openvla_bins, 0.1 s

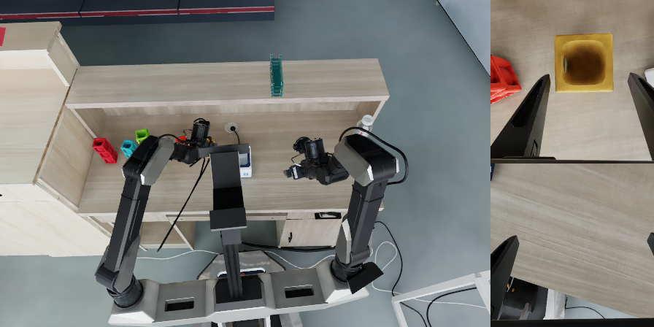R 196 15 1102, -21 -4 98, 95 -26 19, 106. L -151 -72 1222, 13 -18 98, 99 14 -10, 61. Camera 1108, -2 -50 -87

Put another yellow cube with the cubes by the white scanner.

128 128 128 128 128 128 255 128 127 131 128 128 128 149
